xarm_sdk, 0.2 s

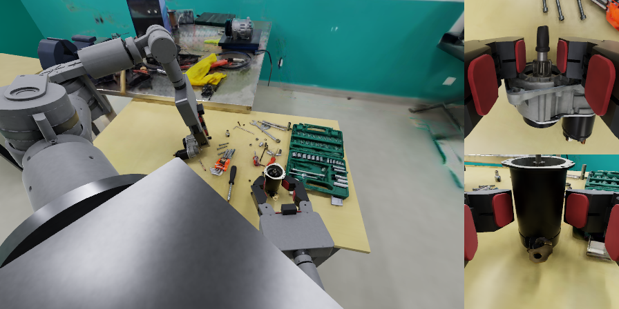R 528 240 67, 64 73 -25, 75 -66 0, 39. L 496 606 50, 19 -7 -98, -61 -79 -6, 52. Base. Head 46 48. Camera 118 44 690, 47 48 -75, 71 -70 0
right.set_servo_cartesian([528.5, 239.9, 67.2, -178.9, -75.5, 47.4])
right.set_gripper_position(311)
left.set_servo_cartesian([496.3, 605.6, 49.6, -176.5, -11.4, -38.0])
left.set_gripper_position(415)
base.move(0.0, 0.0, 0.0)
head.move(45.7, 48.3)

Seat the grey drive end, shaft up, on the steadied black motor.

right.set_servo_cartesian([528.4, 240.1, 67.2, -179.1, -75.6, 47.6])
right.set_gripper_position(230)
left.set_servo_cartesian([495.2, 606.5, 48.3, -176.5, -11.5, -38.0])
left.set_gripper_position(151)
